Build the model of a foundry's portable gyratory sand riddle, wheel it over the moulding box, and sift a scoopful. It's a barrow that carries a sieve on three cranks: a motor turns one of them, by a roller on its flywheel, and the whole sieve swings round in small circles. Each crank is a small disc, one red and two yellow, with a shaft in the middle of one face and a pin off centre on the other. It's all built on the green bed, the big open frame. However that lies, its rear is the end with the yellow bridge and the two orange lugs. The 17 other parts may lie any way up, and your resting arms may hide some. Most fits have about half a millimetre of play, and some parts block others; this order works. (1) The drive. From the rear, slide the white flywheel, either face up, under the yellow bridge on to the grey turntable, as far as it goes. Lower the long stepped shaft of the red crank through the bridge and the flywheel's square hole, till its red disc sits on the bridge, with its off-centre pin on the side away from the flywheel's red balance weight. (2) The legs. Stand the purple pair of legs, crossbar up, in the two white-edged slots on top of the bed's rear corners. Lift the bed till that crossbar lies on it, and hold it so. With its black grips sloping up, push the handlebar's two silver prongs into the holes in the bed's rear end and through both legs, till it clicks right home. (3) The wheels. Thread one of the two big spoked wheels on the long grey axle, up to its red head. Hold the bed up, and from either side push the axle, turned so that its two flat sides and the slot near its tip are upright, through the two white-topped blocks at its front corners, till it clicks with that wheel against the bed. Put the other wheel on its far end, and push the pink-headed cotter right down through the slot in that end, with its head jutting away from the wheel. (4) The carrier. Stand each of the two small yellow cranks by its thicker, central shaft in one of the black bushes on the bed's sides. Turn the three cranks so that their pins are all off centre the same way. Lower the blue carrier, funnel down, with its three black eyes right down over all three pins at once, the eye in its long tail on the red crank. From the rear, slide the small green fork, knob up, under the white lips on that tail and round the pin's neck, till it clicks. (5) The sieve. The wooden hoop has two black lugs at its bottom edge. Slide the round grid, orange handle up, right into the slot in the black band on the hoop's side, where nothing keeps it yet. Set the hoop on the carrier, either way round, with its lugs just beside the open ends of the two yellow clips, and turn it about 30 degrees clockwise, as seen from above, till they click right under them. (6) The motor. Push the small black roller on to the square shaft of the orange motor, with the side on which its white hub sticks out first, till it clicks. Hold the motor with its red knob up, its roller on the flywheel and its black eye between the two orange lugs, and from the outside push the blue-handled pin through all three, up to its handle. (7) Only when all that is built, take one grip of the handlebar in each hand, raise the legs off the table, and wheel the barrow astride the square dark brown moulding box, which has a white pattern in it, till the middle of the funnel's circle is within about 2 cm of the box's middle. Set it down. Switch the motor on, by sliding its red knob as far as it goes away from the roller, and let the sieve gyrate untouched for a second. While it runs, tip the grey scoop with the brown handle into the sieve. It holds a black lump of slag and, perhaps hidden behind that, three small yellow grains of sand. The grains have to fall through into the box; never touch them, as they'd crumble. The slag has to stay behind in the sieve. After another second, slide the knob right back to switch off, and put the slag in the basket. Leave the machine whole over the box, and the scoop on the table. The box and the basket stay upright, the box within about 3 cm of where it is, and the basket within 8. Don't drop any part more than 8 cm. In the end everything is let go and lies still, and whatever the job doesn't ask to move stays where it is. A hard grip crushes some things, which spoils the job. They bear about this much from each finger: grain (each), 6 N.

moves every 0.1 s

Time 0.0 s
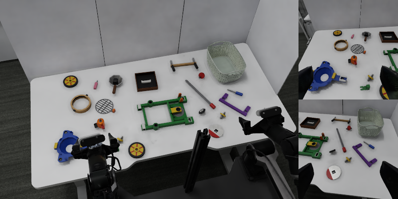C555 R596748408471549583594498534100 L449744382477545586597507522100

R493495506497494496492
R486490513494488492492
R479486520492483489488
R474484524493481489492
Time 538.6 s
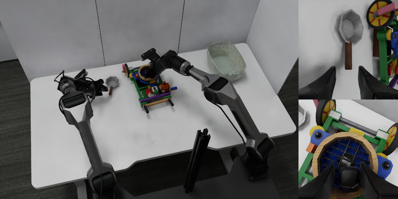C555 R499789494464585539572499569031 L445798474560571537572432513032

R500499500500500500464
R500499500500500500475
R500499500500500500475
R500499500500500500475
R500489500
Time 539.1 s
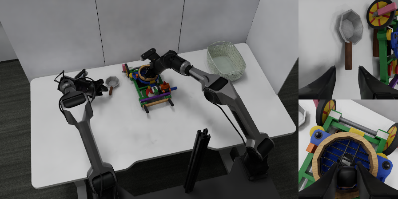C555 R499789494464585539572499569026 L445798474560571537572432513032

R500479500
R500471500
R501469499
R501479498
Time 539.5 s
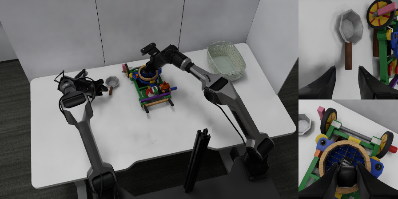C555 R498780495463584540573499569026 L445798474560571537572432513032

R501492498
R501500497
R501502498
R501502498
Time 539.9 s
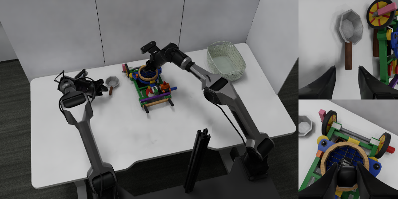C555 R498779495464584540573499569026 L445798474560571537572432513032

R501501498
hold
hold
hold
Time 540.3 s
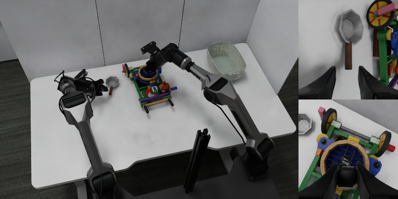C555 R499779495464585539573499569026 L445798474560571537572432513032

hold
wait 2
R514500504499506502490
R529500507498512503490
R534498510498515505490
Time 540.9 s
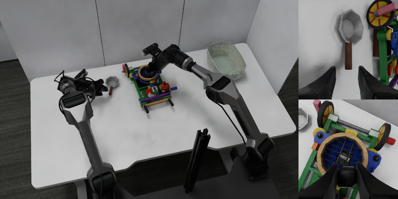C555 R503781494467586538576501565026 L445798474560571537572432513032

R540492516499517507490
R543490518501518507490
R540491517501517506490
R540492516501517506490
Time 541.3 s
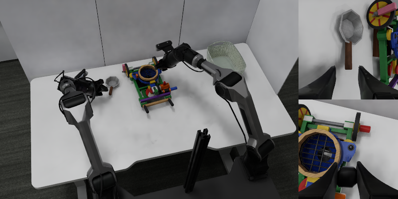C555 R516781498469586541587507549026 L445798474560571537572432513032

R542492516500517506490
R541492515500516506490
R542492515501517506490
R543493515500518506490
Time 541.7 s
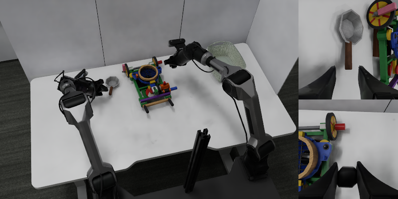C555 R529780501473585545594513532026 L445798474560571537572432513032

R540494513500517506490
R542494514500517505490
R544493514501517505490
R541493513501516505490
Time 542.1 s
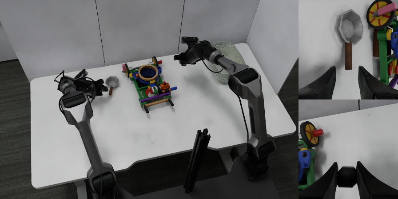C555 R542780505477585547597518513026 L445798474560571537572432513032

R542493514501516505490
R544494514500517505490
R541495512500516505490
R543495512500517505490
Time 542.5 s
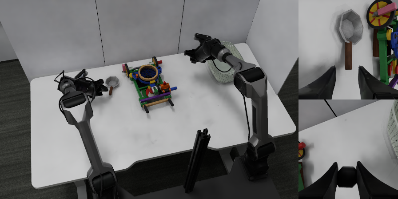C555 R555779509482585549597523496026 L445798474560571537572432513032

R543495512500517505490
R540494511500516505490
R542494511500517506490
R544495511499517506490
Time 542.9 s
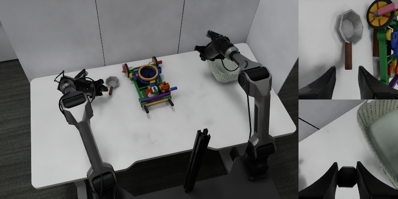C555 R568779513487585551594527478026 L445798474560571537572432513032

R541496509499516505490
R542496509498517505490
R543496510498518506490
R540496510498517506490
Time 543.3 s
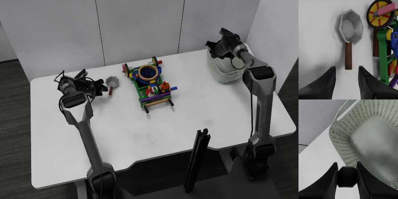C555 R581778516492586551587531461026 L445798474560571537572432513032

R541502510498517506490
R542509509497517505490
R533510507497513504490
R521521507498509503490
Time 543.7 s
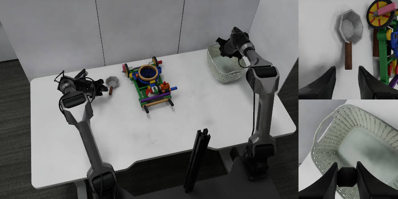C555 R593780519497587550577534447026 L445798474560571537572432513032

R511530507499505502490
R505528507500503501490
R503527510
R503524511
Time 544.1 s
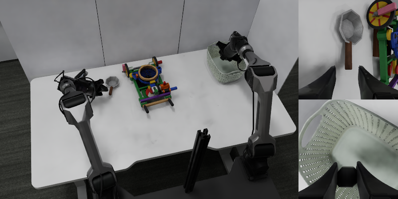C555 R594789521497587548576534444026 L445798474560571537572432513032

R503520512
R503515512
R503510512
R504507510503501501490
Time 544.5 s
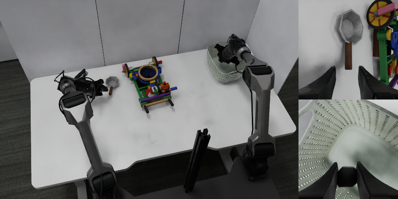C555 R593795523497588548576533444026 L445798474560571537572432513032

R504506509
R504506509
R504506509
R503506508
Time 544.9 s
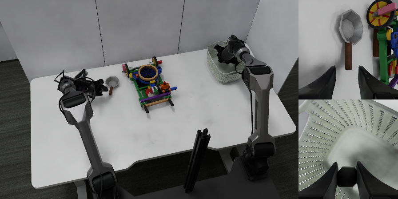C555 R593798525497588548576534444026 L445798474560571537572432513032

R503504507
R504501505
R504499505
R504498504
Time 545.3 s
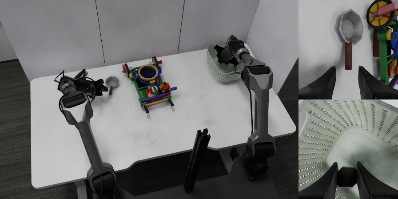C555 R593799526497588548576534444026 L445798474560571537572432513032

R504498504
R504499504
R503500503
R502500502
